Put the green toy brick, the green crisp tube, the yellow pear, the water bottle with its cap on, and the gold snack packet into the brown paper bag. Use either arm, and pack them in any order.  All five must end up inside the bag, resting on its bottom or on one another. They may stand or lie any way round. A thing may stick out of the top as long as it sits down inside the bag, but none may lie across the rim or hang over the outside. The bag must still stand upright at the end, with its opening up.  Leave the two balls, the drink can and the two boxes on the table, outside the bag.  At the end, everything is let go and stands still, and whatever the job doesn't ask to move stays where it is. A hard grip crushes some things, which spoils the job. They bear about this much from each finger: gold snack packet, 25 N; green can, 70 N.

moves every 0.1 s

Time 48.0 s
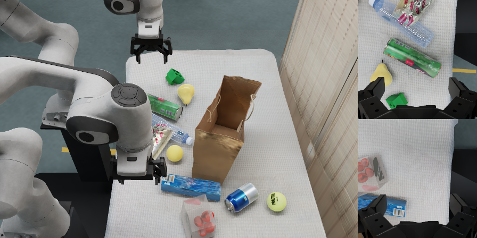C548 R474703373498600500400498501085e357615375 L476702499499600499400499500085e360615499

L502512505498493498500
L505524510495486496500
L510530516493483496500
L513526516494483496500
L517520517494484497500
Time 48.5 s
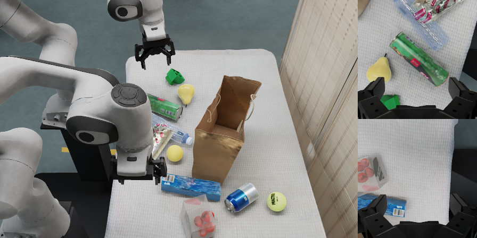C548 R474703373498600500400498501085e357615375 L480713505506599491404503473085e364613499

L517520517493484497500
L516522518492483497500
L515523517493484497500
L509526513493484498500
L506528511492484499500
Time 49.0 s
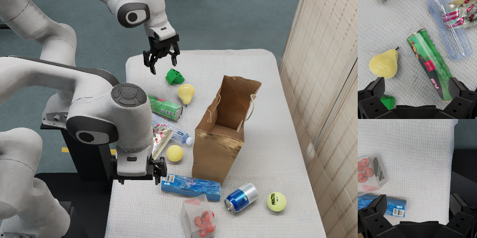C548 R474703373498600500400498501085e357615375 L487725514514597481417501444085e376609501

L500530506492484499500
L496531502492484499500
L490530496491484499500
L487528495491485499500
L487524494491486499500
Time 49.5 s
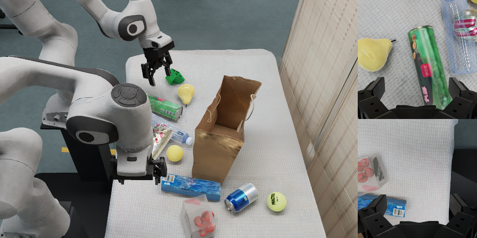C548 R474703373498600500400498501085e357615375 L482741514522593471437491423085e384608505

L489519494493488499500
L492515495494491499500
L496509497497495500500
L496507498498496500500
L496506497497496500500
